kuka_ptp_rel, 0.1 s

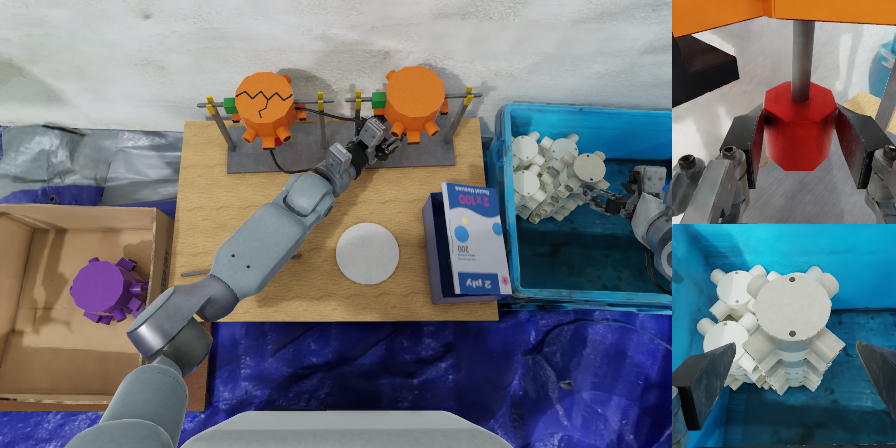R joints 9 0 -76 96 91 -11 6, 484 -522 294, 67 0 -74, -1 -100 0, 78. L joints 31 -80 22 -56 -29 -6 8, 661 -133 256, 71 -68 -21, -69 -72 0, 42. Camera 143 1 1184, 28 1 -96, 0 -100 -2

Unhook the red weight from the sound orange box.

R: GRIP(78.9)
L: GRIP(0.0)
